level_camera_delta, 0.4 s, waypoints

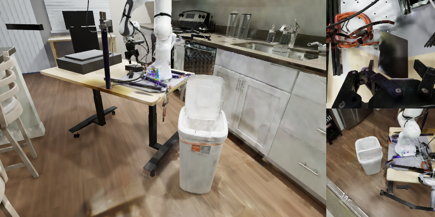R -255 416 1573, 17 98 -12, -54 -1 -84, 88. Camera 314, 0 49 87, 100 0 0

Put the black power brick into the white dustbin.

R510550489500501500499
